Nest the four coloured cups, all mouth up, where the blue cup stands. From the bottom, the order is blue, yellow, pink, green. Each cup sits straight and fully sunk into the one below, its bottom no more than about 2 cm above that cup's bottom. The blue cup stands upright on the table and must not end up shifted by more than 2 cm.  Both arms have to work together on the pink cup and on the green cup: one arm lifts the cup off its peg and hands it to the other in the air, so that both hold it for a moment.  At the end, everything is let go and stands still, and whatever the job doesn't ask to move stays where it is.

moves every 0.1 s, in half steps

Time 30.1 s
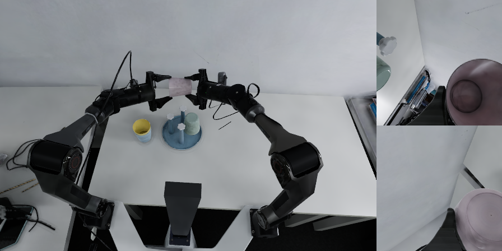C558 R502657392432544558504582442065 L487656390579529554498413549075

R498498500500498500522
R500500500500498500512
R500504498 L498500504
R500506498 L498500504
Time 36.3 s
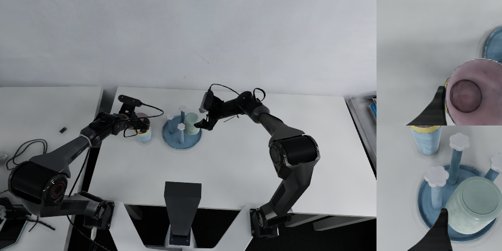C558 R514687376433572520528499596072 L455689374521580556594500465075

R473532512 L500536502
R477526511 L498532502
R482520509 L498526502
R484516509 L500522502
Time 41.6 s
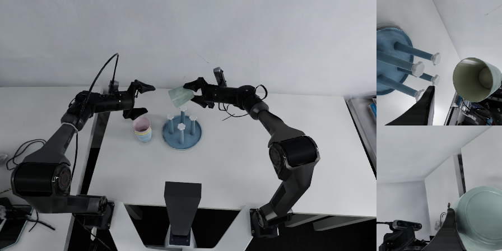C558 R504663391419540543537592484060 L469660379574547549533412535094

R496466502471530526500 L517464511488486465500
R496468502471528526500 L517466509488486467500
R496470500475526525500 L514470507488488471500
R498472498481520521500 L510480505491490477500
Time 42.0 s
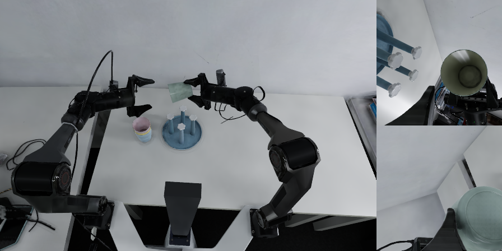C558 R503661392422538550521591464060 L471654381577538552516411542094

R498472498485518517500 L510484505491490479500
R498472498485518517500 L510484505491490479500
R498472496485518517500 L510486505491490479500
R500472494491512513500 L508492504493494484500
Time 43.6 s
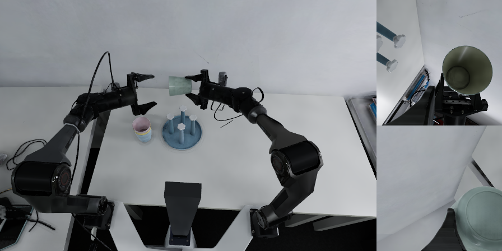C558 R503657393426536557503586450060 L473651382578529555497413550094

hold
hold
hold
L506502506
L515504511
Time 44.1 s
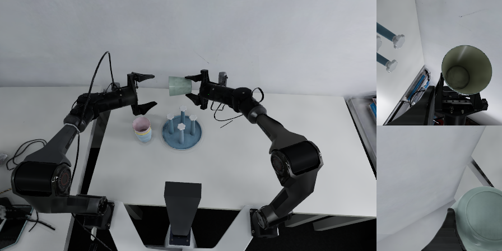C558 R503657393426536556503586450060 L474651382578529555498413549094

L533512522500502500500
L544518531
L538514532
L532510530500502500500
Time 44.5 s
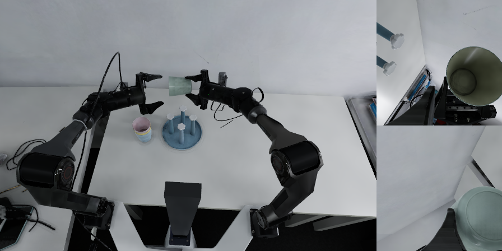C558 R503657393425536556503586450060 L480654385579529554498413550094

L528508528
L526506527
L521506523502502500500
L519504521
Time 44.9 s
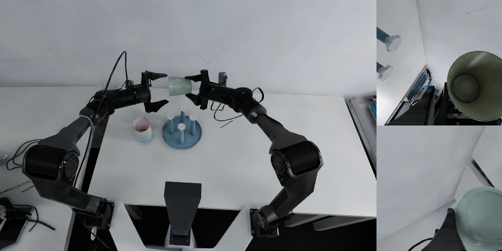C558 R503657393425536556503586450060 L484656388579529553499413550094

L515502517
L513502517
L513502517
L515504517
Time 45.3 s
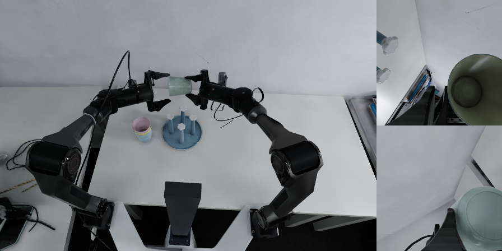C558 R503657393425536556503586450060 L486656390580529553499413549094

L513502515
L509500512500502498495
L505498510500502498495
L502498508502502500490
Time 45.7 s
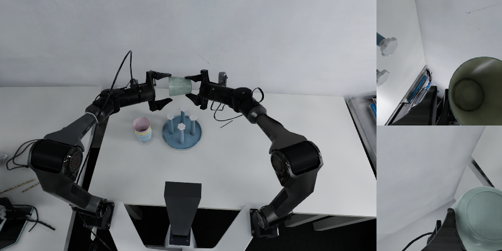C558 R503657393425536556503586450060 L487657391580529553499413550088

L502498506502502500490
L502498506502502500490
L502498504500502498490
L502498502500500498490
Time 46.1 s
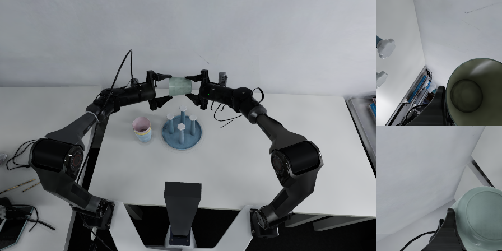C558 R503657393425536556503586450060 L487657391580529553499413549075

L502500500500500500490
L500500500500500500495
L500500500500500500495
L500500500500500500495
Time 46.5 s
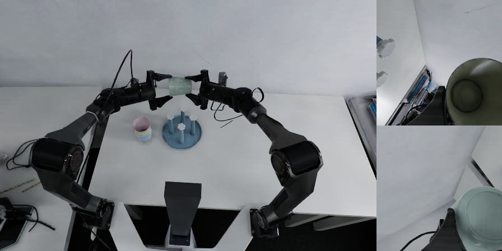C558 R503657393425536556503586450060 L487657391580529553499413549075

L500500500500500500505
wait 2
R498500500500500500522
R498500500500500500522
R500500500500500500513
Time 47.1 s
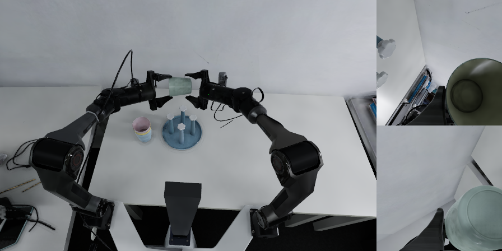C558 R503657393425536556503586449081 L487657391580529553499413549075

hold
hold
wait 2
R504498500 L492498500500502502500
R510498497 L486498501502502506500
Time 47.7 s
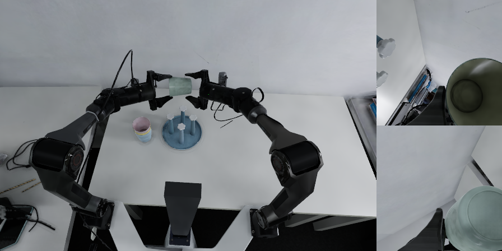C558 R503657393425536556503586450081 L488657391580529552500413549075

R527494490 L468502498507506516500
R543492483 L450506497510510525500
R561490478 L445508491514514533500
R571490474 L449508487518516539500
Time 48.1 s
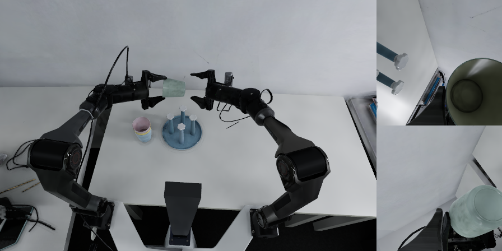C558 R509654390425534556502587450081 L481658391579537549515411544075

R570492472 L459508482521518543500
R566494472 L465510480521518545500
R553498479 L469512480521520545500
R541502484 L471512480523520545500
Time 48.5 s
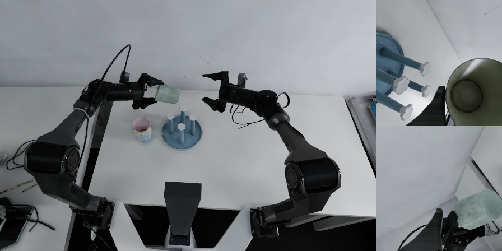C558 R519651385425534556502587450081 L476661388574550544540414531075

R525506490 L471512480523520545500
R516508495 L469512482523518545500
R510510497 L469510482523518545500
R508510500 L469510482523518545500
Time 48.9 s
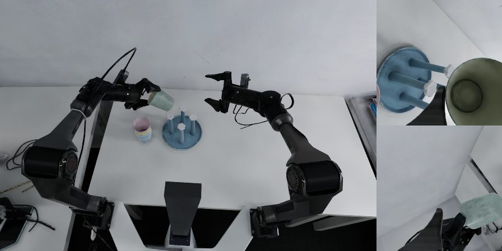C558 R520650384424534556502587450081 L471664385566563542562423517075

R508510500 L471510482523520545500
R508510502 L473510482525520545500
R506508502 L473510484525520545500
R504504500 L471510484525520545500
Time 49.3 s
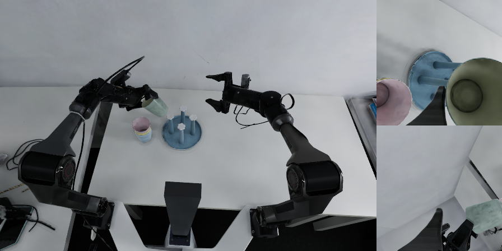C558 R521651385425535556503587450081 L467666381555572542580440500075

L469514486525518545500
L467516486525518545500
L467516486525516545500
L469516488525516545500
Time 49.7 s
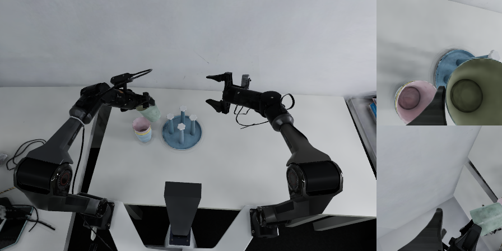C558 R521651384425535556503586450081 L463668378542579545591461485075

L469514490525516543500
L471510492522516539500
L478508493518512531500
L480506495517510525500
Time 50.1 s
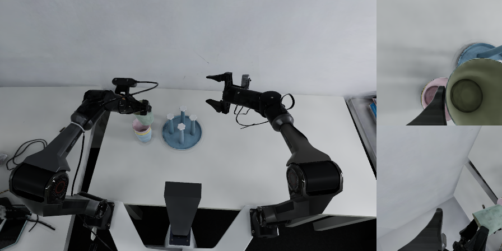C558 R521651384425535556503586450081 L459670375530583548595482473075

L482504497517510523500
L484504497517510523500
L488500499515508519500
L488500499513506515500
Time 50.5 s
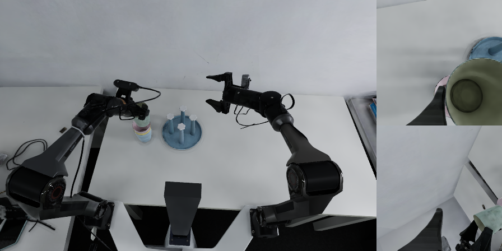C558 R521651384425535556503586450081 L457672374524583551594493467075

L488500501513506513500
L492498502511502509500
L496498502508502506500
L498496504508500502500
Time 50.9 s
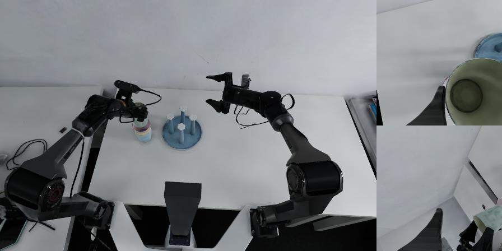C558 R521651384425535556503586450081 L456672374520583552593500464075

L498496504506498500500
L500494504506498500500
L500494504506498500500
L500496504
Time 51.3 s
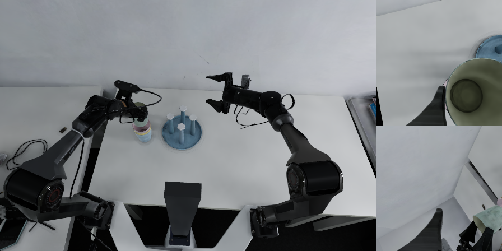C558 R521651384425535556503586450081 L456672374520582554594500465075

hold
hold
hold
hold
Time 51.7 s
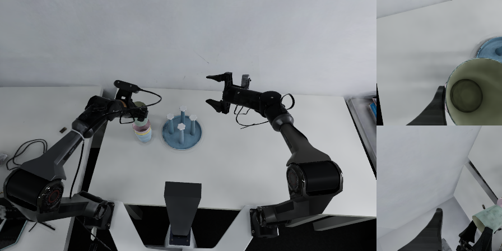C558 R521651384425535556503586450081 L456671374520581555594501465075

hold
L500516498
L500532498
L500558500
L500574502
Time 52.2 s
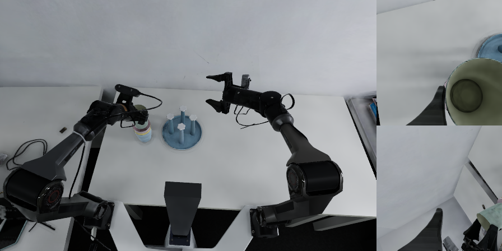C558 R521651384425535556503586450081 L455676374520581555594501465075

L500572504
L500576504
L502576504
L500560504
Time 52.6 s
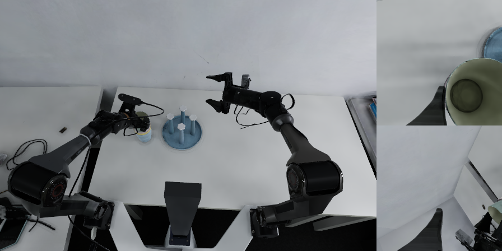C558 R521651384425535556503586450081 L455689374520581555594501465075

L500544504
L500524504
L500514502
L500510502498500500520
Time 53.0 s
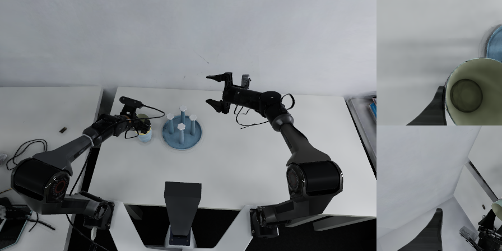C558 R521651384425535556503586450081 L456692374520580556594501465079

L500510502498500500520
L500510500498500502511
L498512500
L498510498
